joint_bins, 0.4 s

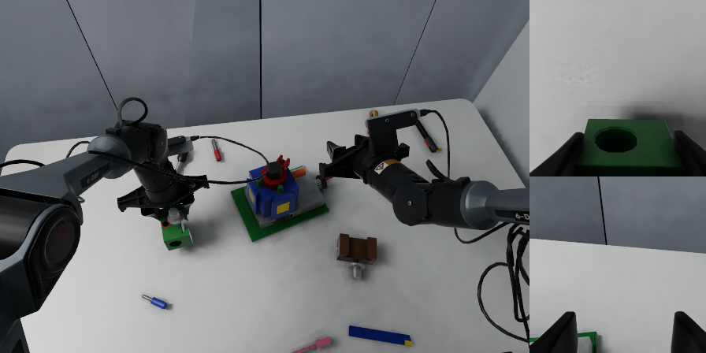R joints 26 101 -41 28 -30 -16, 420 -162 164, 86 18 -47, 18 -98 -5, 52. L joints -17 121 -81 0 53 -28, 382 183 59, 0 0 -100, 17 -98 0, 49. Camera 10 48 710, 55 -8 -83, -14 -99 0

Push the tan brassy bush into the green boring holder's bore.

118 154 109 148 120 119 135 128 128 128 128 128 128 12
